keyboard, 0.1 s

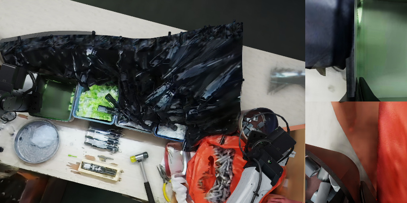R 478 800 72, 44 84 31, -19 42 -89, 13. L -295 852 204, 13 97 21, 99 -11 -8, 3. Camera 890, 13 96 25, 99 -13 0

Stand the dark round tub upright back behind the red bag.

R> f1 x5 L> f1 x3
